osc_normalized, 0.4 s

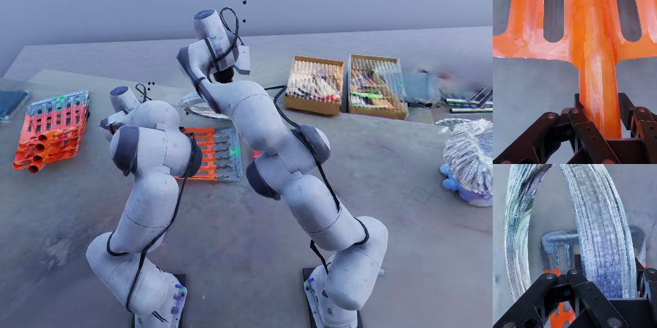R 636 19 341, 4 -18 -98, -100 1 -4, 49. L 592 424 92, -2 2 -100, -100 -7 2, 40. Camera -188 -17 1093, 56 -1 -83, -4 -100 -2

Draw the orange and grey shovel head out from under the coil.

[0.000, 0.000, 0.000, 0.000, 0.000, 0.000, 0.77, 0.003, 0.003, -0.002, 0.005, 0.002, -0.009, 1.00]
